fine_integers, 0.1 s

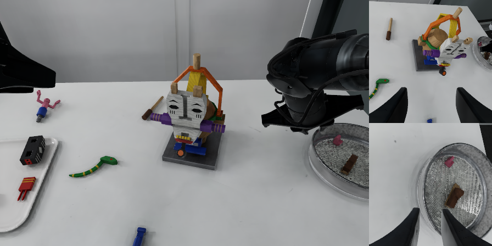R 384 -279 133, 35 -51 -79, -26 -86 44, 20. L 286 177 303, 57 -56 -60, -41 -83 39, 49. Camera -2 -21 470, 76 1 -65, 0 -100 -1
38409,-27906,13261,25626,-2187,5588,1982,28635,17656,30258,23883,-3240,9625,4921

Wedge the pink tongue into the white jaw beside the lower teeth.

40014,-30994,11990,25625,-5282,5460,2000,28631,17653,30272,23880,-3240,9630,4996
